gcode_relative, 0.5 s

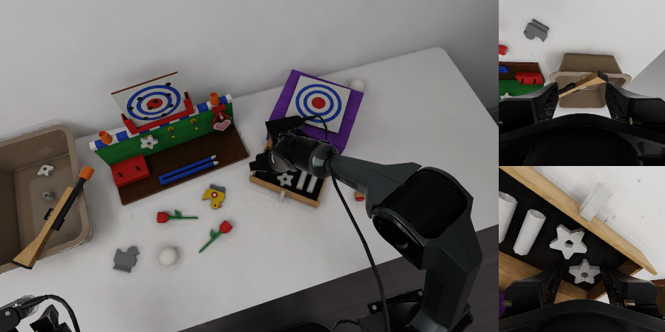R 414 -165 22, 27 -2 -96, 7 100 -1, 54. L 199 331 209, 61 12 -79, -17 99 2, 55. Camera 130 -7 767, 37 -11 -92, -30 -96 0

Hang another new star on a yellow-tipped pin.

T1 G91 G1 X1.1 Y-2.0 Z0.3 A-0.1 B-0.1 C0.1 S48.6
T2 G91 G1 X0.0 Y0.0 Z0.0 A0.0 B0.0 C0.0 S55.9
